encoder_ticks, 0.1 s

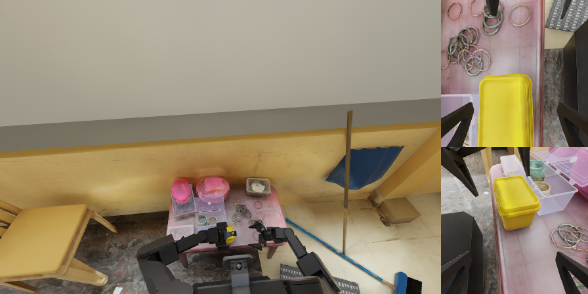R joints -11 32 22 -80 -15 63 4, 351 -132 91, 19 88 -43, 98 -21 0, 99. L joints 43 -31 -80 100 29 -17 -46, 355 7 113, 25 -50 -83, -96 -3 -27, 99. Camera -49 53 1280, 70 -4 -71, -7 -100 -2
1928,2413,2293,1136,1876,2770,2098,99,2536,1699,1143,3184,2380,1850,1520,99

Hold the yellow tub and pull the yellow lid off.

1919,2409,2298,1142,1881,2771,2098,99,2542,1680,1158,3145,2408,1807,1608,100
